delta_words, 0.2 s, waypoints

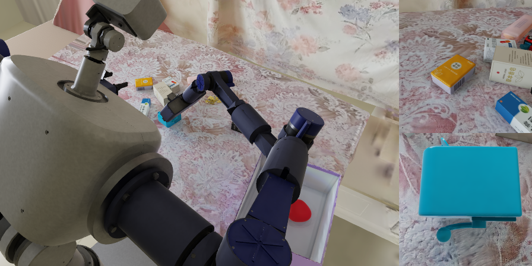R -103 874 846, -38 84 38, 71 0 71, 81. L -320 812 961, 62 32 71, 75 0 -66, 82. Camera 946, -1 76 65, 100 1 0

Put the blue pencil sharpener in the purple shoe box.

R left 1 down 4 away 2 tipaway 0 open 1 L right 0
